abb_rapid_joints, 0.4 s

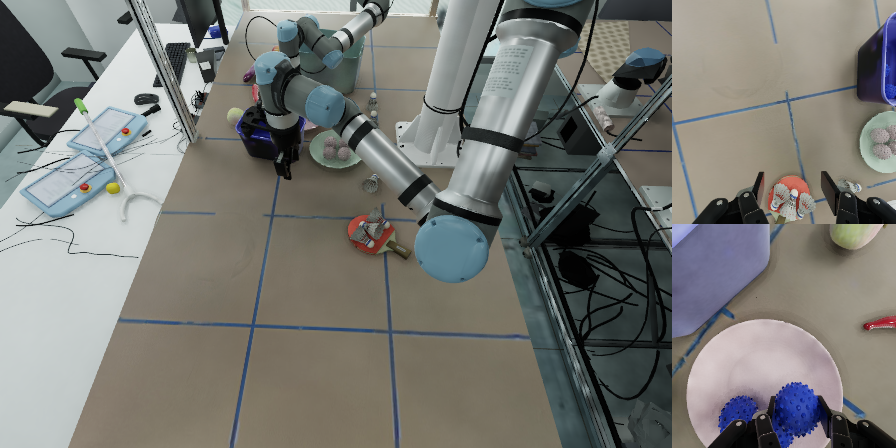R joints 43 -49 78 -83 118 20, 572 -180 67, 0 0 -100, 60 -80 0, 53. L joints -67 -106 -117 -72 -136 -21, 501 444 297, -2 -7 -100, -22 -97 7, 69. Camera 369 1119 988, 0 -58 -82, -100 -2 1
T_ROB_R: MoveAbsJ [43.1,-48.5,77.7,-83.3,118.4,19.5], vmax, fine, tool0;
T_ROB_R: g_MoveTo 52.6;
T_ROB_L: MoveAbsJ [-67.2,-105.5,-116.7,-71.7,-136.0,-21.0], vmax, fine, tool0;
T_ROB_L: g_MoveTo 69.5;

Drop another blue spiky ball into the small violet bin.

T_ROB_R: MoveAbsJ [46.5,-39.4,79.8,-96.1,120.3,16.4], vmax, fine, tool0;
T_ROB_R: g_MoveTo 12.1;
T_ROB_L: g_MoveTo 70.1;
